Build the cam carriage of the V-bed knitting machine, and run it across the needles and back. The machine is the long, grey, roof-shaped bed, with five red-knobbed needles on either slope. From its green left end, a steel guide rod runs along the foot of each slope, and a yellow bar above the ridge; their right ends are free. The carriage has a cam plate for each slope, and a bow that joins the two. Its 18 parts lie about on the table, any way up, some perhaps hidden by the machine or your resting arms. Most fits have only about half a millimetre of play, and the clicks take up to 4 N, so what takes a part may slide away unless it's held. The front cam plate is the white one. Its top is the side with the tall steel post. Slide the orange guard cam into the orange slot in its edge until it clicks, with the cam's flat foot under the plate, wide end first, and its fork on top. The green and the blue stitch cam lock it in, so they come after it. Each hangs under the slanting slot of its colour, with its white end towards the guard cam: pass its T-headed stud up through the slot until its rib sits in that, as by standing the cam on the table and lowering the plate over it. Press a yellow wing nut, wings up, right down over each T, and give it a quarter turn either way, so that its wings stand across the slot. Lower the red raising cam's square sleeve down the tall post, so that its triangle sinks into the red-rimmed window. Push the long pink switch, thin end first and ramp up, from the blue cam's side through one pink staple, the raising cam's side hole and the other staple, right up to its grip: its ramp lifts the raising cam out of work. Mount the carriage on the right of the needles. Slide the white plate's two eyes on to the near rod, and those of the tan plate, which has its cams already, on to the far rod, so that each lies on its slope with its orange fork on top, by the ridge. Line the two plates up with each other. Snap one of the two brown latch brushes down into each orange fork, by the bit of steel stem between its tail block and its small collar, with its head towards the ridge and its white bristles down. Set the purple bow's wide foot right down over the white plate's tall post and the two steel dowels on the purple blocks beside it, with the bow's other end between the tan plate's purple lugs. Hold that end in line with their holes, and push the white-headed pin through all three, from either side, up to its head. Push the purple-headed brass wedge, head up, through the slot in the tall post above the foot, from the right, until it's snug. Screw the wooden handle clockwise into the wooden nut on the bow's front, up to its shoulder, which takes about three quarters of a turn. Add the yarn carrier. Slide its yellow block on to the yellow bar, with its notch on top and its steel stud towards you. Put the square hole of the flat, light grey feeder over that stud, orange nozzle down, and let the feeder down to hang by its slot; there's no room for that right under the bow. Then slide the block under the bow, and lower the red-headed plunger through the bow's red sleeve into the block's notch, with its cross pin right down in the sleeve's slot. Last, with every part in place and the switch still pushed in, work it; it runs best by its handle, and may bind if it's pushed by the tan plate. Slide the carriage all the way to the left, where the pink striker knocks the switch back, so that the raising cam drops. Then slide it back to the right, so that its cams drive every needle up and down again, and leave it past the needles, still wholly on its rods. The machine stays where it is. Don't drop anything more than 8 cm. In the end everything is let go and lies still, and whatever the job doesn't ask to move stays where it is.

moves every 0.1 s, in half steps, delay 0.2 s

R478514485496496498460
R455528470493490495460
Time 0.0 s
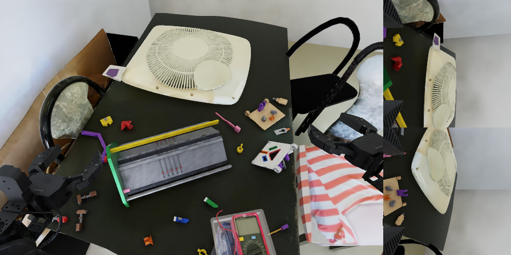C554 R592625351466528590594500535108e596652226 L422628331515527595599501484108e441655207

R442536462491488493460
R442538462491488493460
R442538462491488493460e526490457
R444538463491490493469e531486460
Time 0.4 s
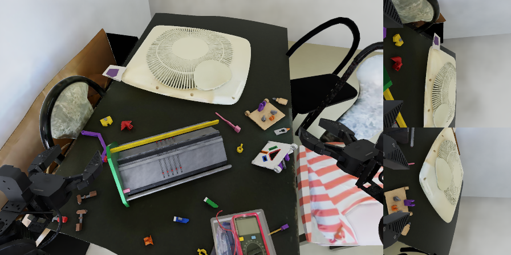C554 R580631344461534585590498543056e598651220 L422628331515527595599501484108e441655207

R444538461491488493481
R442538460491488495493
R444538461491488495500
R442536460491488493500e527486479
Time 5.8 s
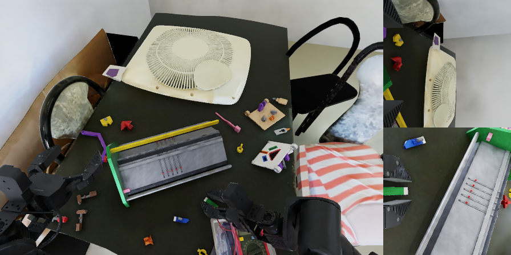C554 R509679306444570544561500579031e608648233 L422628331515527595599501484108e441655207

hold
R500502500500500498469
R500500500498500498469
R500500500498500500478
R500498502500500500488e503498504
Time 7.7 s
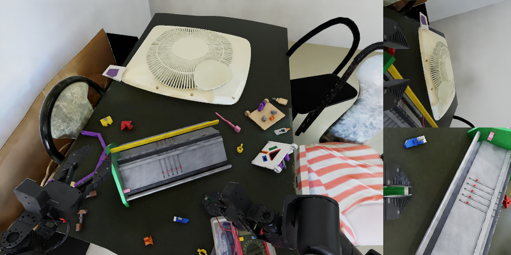C554 R509680306444571543561500579013e607648235 L437632325534521592591520463033e438651192

L542520483506518513500e475482471
L542520483506518513500e475480475
L559522477510526517500
L544520483505520511500
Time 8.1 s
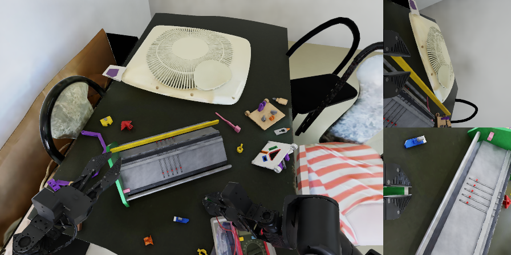C554 R509680306444571543561500579013e607648235 L446634322543519588583530453026e436649187

L542518483507518511500
L557518477512524518500
L545518481506520513500
L544518483506520513500
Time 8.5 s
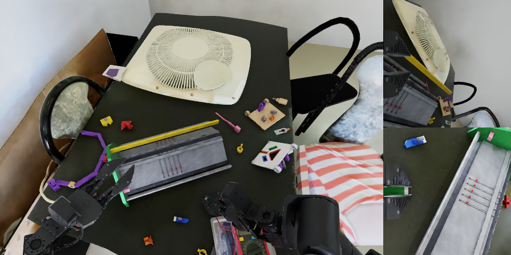C554 R509680306444571543561500579013e607648235 L456638318555518582571543443026e433647186

L557520479510526517500
L544516483507518511500
L542514483507518511500
L557518477510526517500
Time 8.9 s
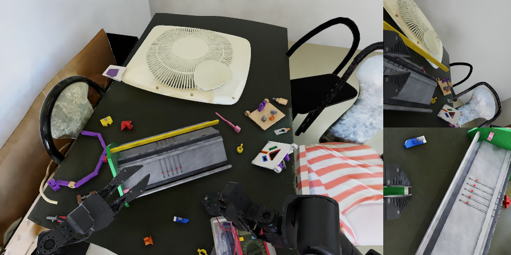C554 R509680306444571543561500579013e607648235 L466641314564520574558551436026e431646186

L544514483508520513500
L544514483508518513500
L557520477512524518500
L544514483509520511500
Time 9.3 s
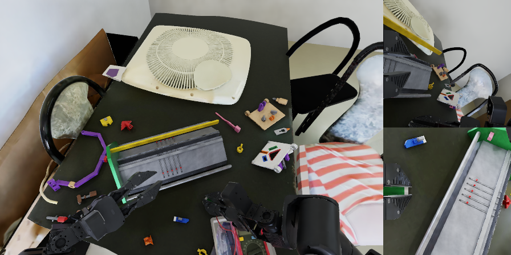C554 R509680306444571543561500579013e607648235 L475644311572522566543561433026e428646189

L540512485507518511500
L542514483506520513500
L545512481508520513500
L525508491505512509500
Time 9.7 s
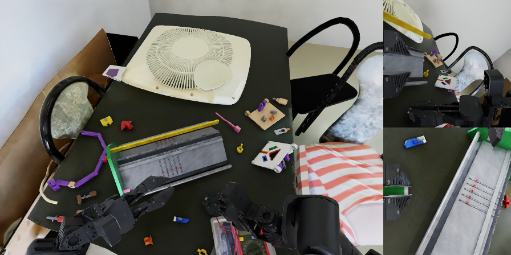C554 R509680306444571543561500579013e607648235 L485647307579526555525569432026e426646192

L521506493503510506500
L521508491503510506500
L523508491505510507500
L519506492503508504500
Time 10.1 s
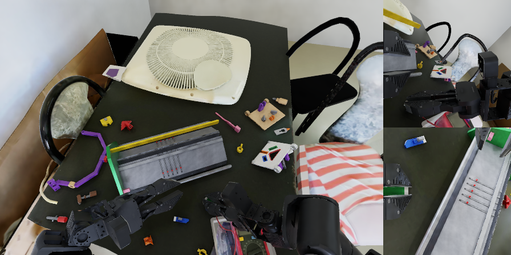C554 R509680306444571543561500579013e607648235 L489648305581528551518572432026e424645195

L515504494503508504500
L513506494503506504500
L513506494503506504500
L515504494501506504500
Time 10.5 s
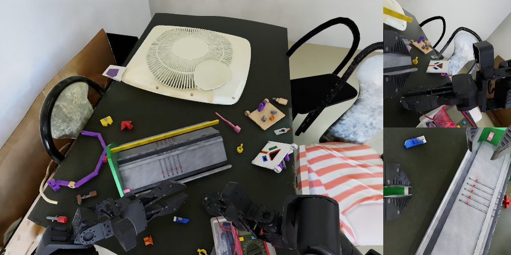C554 R509680306444571543561500579013e607648235 L493649304583530547511574434026e424646197

L511504495501506504500
L506502499
hold
hold
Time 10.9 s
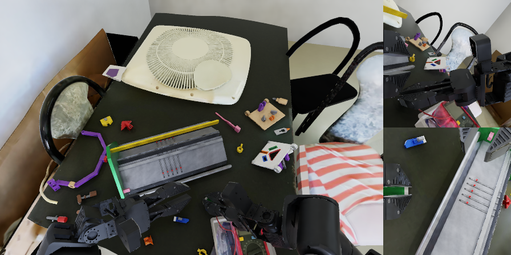C554 R509680306444571543561500579013e607648235 L495650303584531545508575434026e423646198

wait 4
R500480500
R500460500
R535440508
R569434515499502504490e521490507
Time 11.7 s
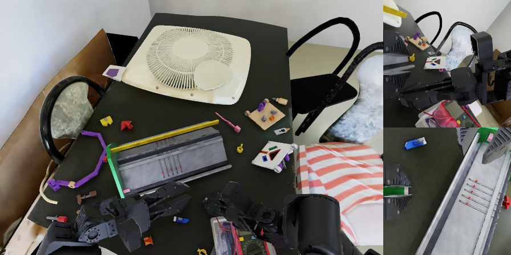C554 R509676305444572542561500579013e607648235 L495650303584531545508575434026e423646198

R580442518489512509490e529486512
R574454519478520513490
R566460522471522519490
R561460524469524522490e540478517
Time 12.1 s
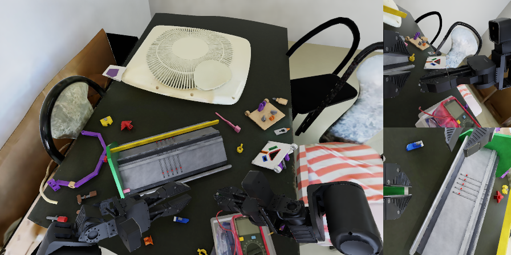C554 R521664306441571538565514575013e610646238 L495650303584531545508575434026e423646198

R554466521469524520490e567464512
R548478518472522517490
R537482511472520517490
R533484508472520517490e559460493
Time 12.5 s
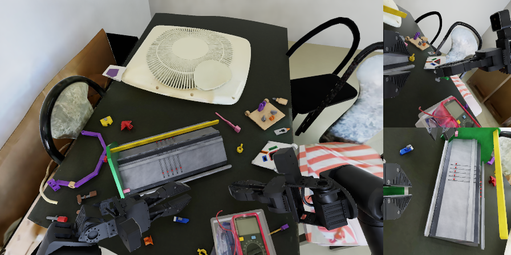C554 R530657309435569533571539559013e618641240 L495650303584531545508575434026e423646198

R529486508472518517490e553462493
R528490505470518516490
R519492506469520518490
R515492506471520519490
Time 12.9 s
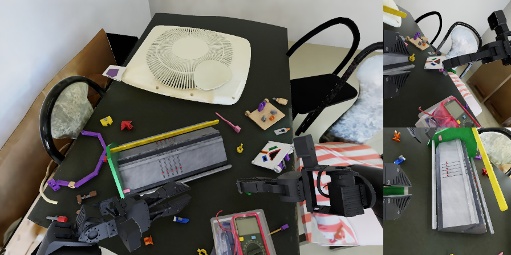C554 R534653310430566528570557542013e625636238 L495650303584531545508575434026e423646198

R510494503471518519490
R508494503470518516490
R502498502470518516490
R496500501471518519490
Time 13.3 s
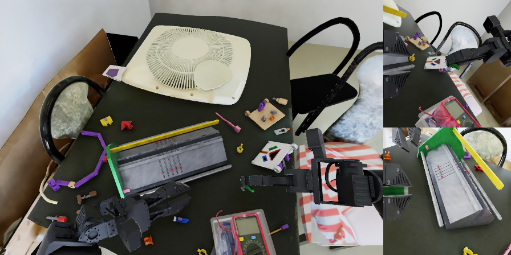C554 R535650312424560524564575516013e627636235 L495650303584531545508575434026e423646198

R488502498471518521490
R486502498471518521490
R480504497469518518490
R476506497469518518490
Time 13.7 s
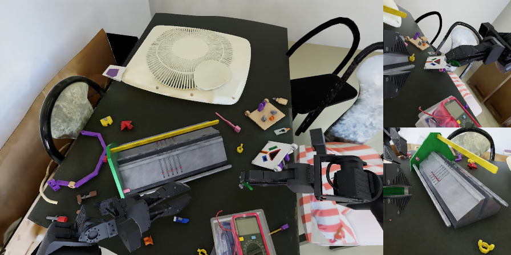C554 R533649312419554524555584495013e625637232 L495650303584531545508575434026e423646198

R470504494471518521490
R469504492471516521490e477518473
R463506491471516521490e473518474
R461508493471518521490
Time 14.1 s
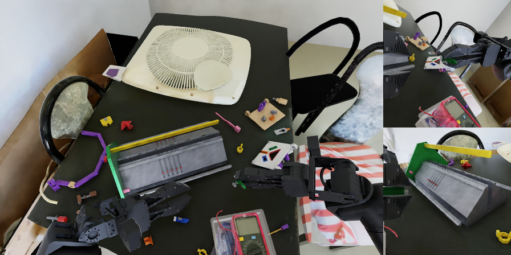C554 R528650313415547524538586467013e619642227 L495650303584531545508575434026e423646198

R455508490471518521490
R451510490471516521490
R443512489471516521490
R441512489471516521490
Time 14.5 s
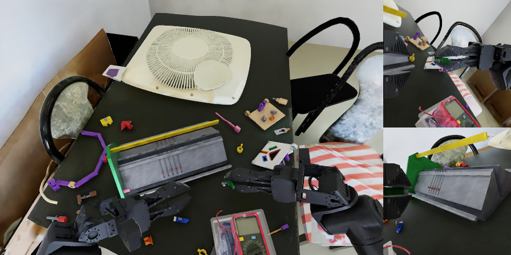C554 R519652312412540527520582446013e611646222 L495650303584531545508575434026e423646198

R459506489482508514490
R467506492493502505490
R468508496498502502490e499500504
R467506494498502504490e503500506
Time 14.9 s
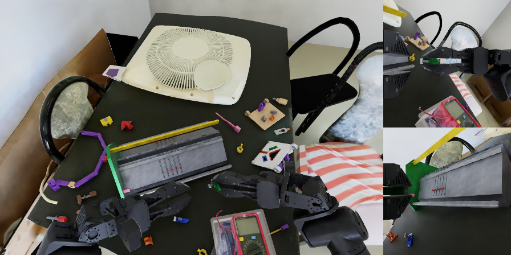C554 R511653311411536529510577436013e605649219 L495650303584531545508575434026e423646198

R475508491
R479506493
R480502496498500500490
R482502498
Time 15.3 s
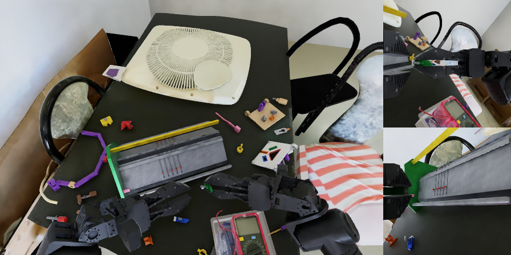C554 R506654310411535529509576435013e604649219 L495650303584531545508575434026e423646198

R484502496498500502490e509498509
R484502496e513496510
R489506495
R493502495
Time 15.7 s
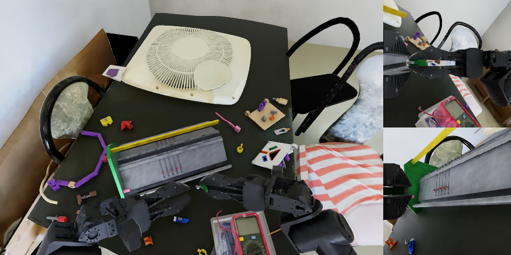C554 R504655310411535529508575434013e604650220 L495650303584531545508575434026e423646198

hold
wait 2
L507504505
L515508510
L517506510
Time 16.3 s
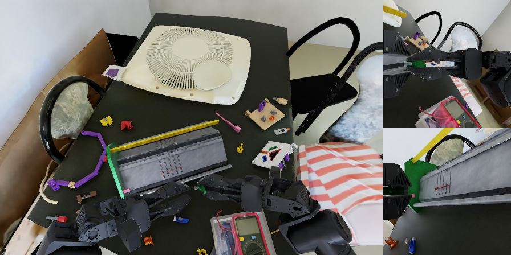C554 R503655310411535529508575434013e604650220 L495650303584531545507575434026e423646199

L515504510
L513502510
L511502509
L511502509
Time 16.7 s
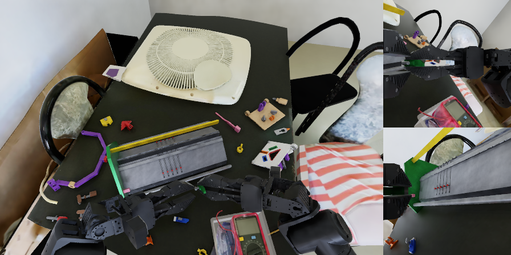C554 R503655310411535529508575434013e604650220 L498652305584531544507575434026e425647201

L511504509
L511502507
L507502505
L504500502
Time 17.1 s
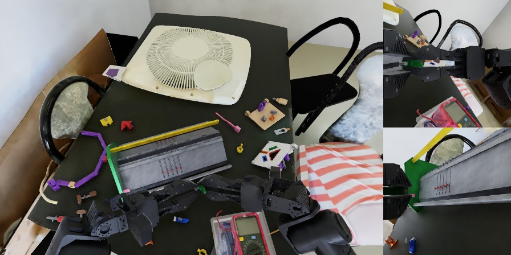C554 R503655310411535529508575434013e604650220 L500652306584531544507575434026e426648202

hold
hold
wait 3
L500498502500498500475
L500498502500498500475
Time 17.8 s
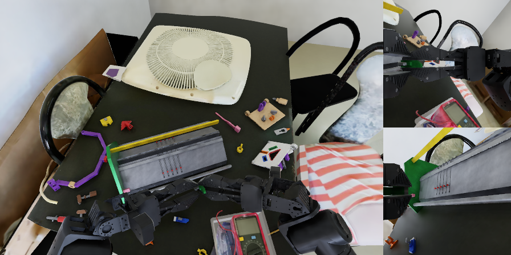C554 R503655310411535529508575434013e604650220 L501652306584531545507575434026e426648202

L500498502502500500483
L498498502502500500495
L498498502500500500495
L498498502500500500495
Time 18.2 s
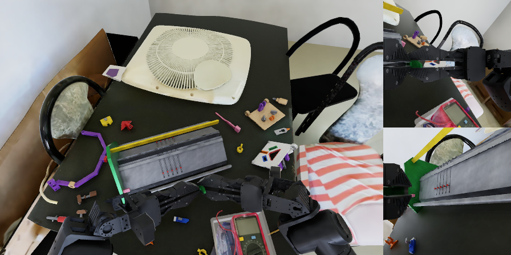C554 R503655310411535529508575435013e604650220 L501652306584531545508575434006e426648202

R500500500500500500514
R500500500500500500505
hold
hold
hold
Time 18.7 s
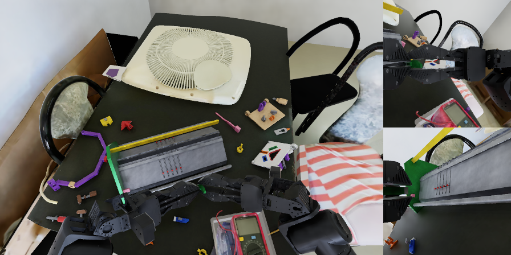C554 R503655310411535529508575435018e605649220 L501652307584531545508575434007e426648202

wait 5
R517492494
R536486488
R544480489
R544480489
R534476488504498499500 L493508493504510513495
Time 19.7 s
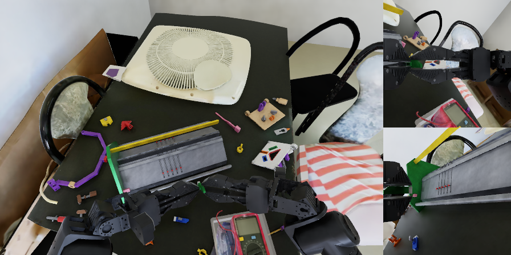C554 R509652308411535529508575434017e608648218 L501652307584531545508575434007e425647203

R526476487506496497500 L486516484509518525495
R510488481517488492500 L482518484512522530495
R501504474528480487500 L484518482512522530495
R498516471530478486500 L484518484512522530495
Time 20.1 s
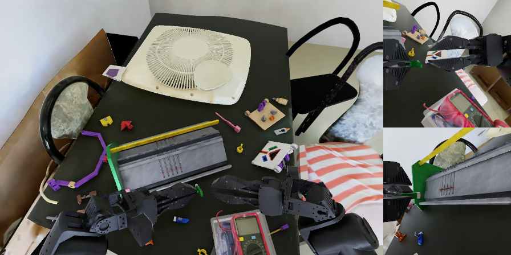C554 R512649304410535526515580442017e613645217 L497655304582543537487578439007e420645207

R495518473528478485500 L484518482512524530495
R496516471530478486500 L484518484512524530495
R495512473530478486500 L482518484512524530495
R496514471530478486500 L484518484512522530495
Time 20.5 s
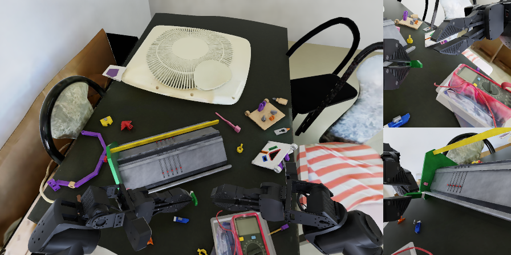C554 R511652298410540520531588465017e619642220 L494659300577557528461577450007e414640213

R495512473530478486500 L482518484512522532495
R496514471530478486500 L484516482512524530495
R494510471530478488500 L484516482512524530495
R494510471530476488500 L484518482512524530495
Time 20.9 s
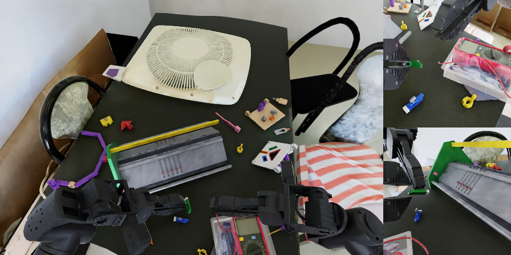C554 R510655292412545515544589490017e623640223 L489663297567571522438569464007e410637219

R494510471530476486500 L484518482512524530495
R495510473532478486500 L484518482512524530495
R494508471532478488500 L484518482512524530495
R494510469530478486500 L484518482512524530495
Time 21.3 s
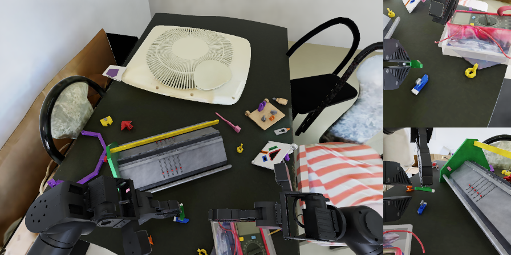C554 R510658286415551512553583517017e625638226 L485667293553583519420556480007e408634224

R492510469530476486500 L484516482512524530495
R492508471530476488500 L484516482512524530495
R494508471530476488500 L484518482512524530495e487476527
R494510471532476488500 L484518482510524530495e485472526
